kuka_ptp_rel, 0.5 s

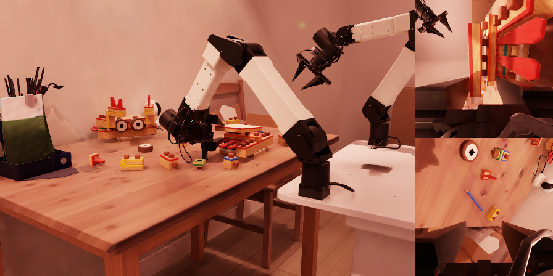R joints -10 59 51 -38 -12 55, 306 -323 216, 70 9 -71, 61 45 65, 47. L joints -9 133 80 -9 82 -28, 405 63 79, -10 -99 -13, -2 14 -99, 39. Camera -296 1139 334, 56 -80 -21, -82 -58 0

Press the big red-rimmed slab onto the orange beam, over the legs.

R: PTP_REL {A1 2.98, A2 1.54, A3 0.72, A4 -0.39, A5 1.18, A6 0.16}
R: GRIP(70.2)
L: PTP_REL {A1 1.11, A2 1.71, A3 4.49, A4 -14.51, A5 0.49, A6 11.62}
L: GRIP(40.3)
